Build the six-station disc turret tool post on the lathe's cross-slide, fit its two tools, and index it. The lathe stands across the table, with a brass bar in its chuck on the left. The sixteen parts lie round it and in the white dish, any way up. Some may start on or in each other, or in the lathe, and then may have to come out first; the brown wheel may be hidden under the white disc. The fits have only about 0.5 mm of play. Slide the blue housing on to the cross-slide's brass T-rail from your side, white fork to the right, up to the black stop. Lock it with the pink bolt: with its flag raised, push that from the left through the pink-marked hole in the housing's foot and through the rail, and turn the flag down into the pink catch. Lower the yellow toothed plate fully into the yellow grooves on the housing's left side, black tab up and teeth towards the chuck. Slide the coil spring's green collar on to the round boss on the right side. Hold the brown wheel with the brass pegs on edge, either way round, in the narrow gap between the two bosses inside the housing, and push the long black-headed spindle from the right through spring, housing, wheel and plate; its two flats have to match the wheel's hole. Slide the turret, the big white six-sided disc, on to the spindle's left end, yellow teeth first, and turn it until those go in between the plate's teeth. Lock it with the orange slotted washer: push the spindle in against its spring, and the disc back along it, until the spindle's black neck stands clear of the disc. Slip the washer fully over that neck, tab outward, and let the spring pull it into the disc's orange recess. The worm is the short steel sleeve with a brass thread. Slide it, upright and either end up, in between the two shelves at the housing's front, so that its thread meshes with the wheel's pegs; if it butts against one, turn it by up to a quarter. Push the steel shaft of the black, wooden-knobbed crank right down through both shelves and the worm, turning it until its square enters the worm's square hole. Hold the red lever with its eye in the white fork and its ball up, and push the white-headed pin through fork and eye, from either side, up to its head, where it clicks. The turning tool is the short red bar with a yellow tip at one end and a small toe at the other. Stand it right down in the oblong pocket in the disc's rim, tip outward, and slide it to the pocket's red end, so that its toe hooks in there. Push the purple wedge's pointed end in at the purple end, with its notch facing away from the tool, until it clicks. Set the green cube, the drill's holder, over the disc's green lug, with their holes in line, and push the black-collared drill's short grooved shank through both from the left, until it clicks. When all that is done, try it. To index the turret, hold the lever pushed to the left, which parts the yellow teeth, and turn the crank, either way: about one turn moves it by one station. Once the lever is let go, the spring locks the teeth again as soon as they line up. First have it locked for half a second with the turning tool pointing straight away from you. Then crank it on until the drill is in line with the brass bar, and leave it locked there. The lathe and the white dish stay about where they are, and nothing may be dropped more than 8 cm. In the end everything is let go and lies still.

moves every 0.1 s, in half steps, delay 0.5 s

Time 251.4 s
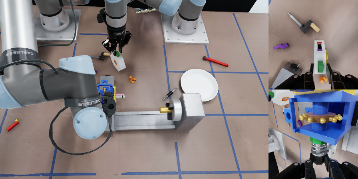C561 R457668333472577558503561421027 L489674393500600500583500555028

R510498500487500500490 L501508502500500500472
R511498501492500499490 L501506502500500500472
R513500500 L501504502
R513500500 L501504502500500500485
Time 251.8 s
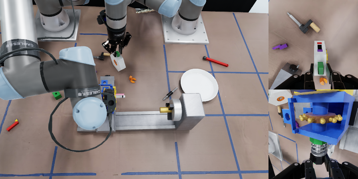C561 R457668333472581551503554416027 L489675393500600500583500555028

R513500500 L501504502500500500488
R513500500 L501504502500500500487
R513500500 L502504503500500500488
R514500502 L502504503
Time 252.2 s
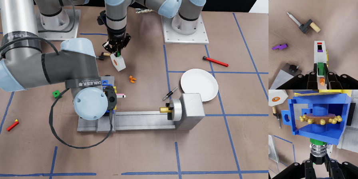C561 R457668333472584547503550413027 L489676393499600500583500555013

R514500502 L504504502
R514500502 L504504502
R513500500 L502504503
R511500501 L502504503
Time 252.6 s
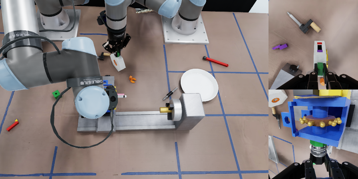C561 R458668333472584547503549413027 L488676393499600500583501555013

R510500500 L502504503
R508500501 L502504503
R508500501 L502504503
R506500501 L504504502
